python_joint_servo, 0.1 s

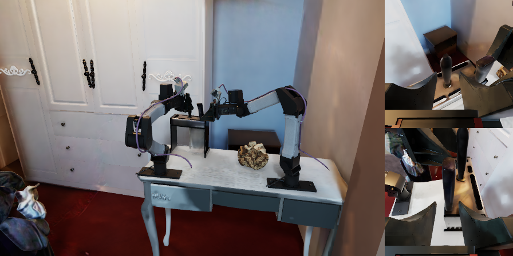R joints 52 93 62 22 -31 -4, 231 128 235, 11 98 -13, 99 -11 -1, 44. L joints -6 35 38 -8 26 6, 260 214 283, 85 -52 -8, -53 -85 -5, 44. Camera -1103 -40 674, 92 16 -35, 17 -99 0
right.servo_j([0.912, 1.623, 1.089, 0.377, -0.540, -0.068])
right.gripper.move(0.044)
left.servo_j([-0.098, 0.610, 0.662, -0.144, 0.454, 0.096])
left.gripper.move(0.044)

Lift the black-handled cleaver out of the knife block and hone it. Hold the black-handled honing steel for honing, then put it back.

right.servo_j([0.924, 1.653, 1.116, 0.395, -0.518, -0.057])
right.gripper.move(0.043)
left.servo_j([-0.130, 0.644, 0.681, -0.109, 0.410, 0.094])
